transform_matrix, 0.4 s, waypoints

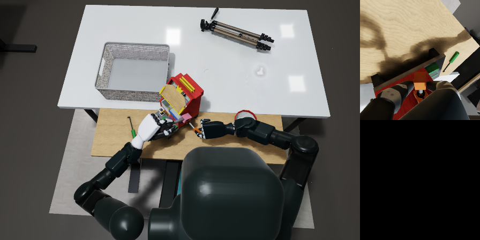R 403 -5 112, 18 68 -71, -55 67 50, 16, tips -31 64 213, -23 97 206, -28 67 143, -46 80 131, -69 90 130. L 391 99 223, 30 -95 2, 57 20 79, 14, tips 8 73 218, 3 110 213, 16 73 152, 34 84 140, 58 94 142. Camera 22 49 1137, 39 3 -92, 3 -100 -1
right matrix: -0.814 -0.552 0.182 0.403 -0.300 0.667 0.682 -0.005 -0.498 0.500 -0.708 0.112; gripper: 0.016; thumb: -0.031 0.064 0.213; index: -0.023 0.097 0.206; middle: -0.028 0.067 0.143; ring: -0.046 0.080 0.131; little: -0.069 0.090 0.130
left matrix: 0.763 0.575 0.297 0.391 0.223 0.197 -0.955 0.099 -0.607 0.794 0.022 0.223; gripper: 0.014; thumb: 0.008 0.073 0.218; index: 0.003 0.110 0.213; middle: 0.016 0.073 0.152; ring: 0.034 0.084 0.140; little: 0.058 0.094 0.142

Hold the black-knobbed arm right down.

right matrix: -0.814 -0.551 0.184 0.412 -0.299 0.668 0.682 0.002 -0.499 0.500 -0.708 0.113; gripper: 0.000; thumb: -0.031 0.063 0.213
left matrix: 0.736 0.600 0.312 0.393 0.252 0.185 -0.950 0.103 -0.628 0.778 -0.016 0.206; gripper: 0.000
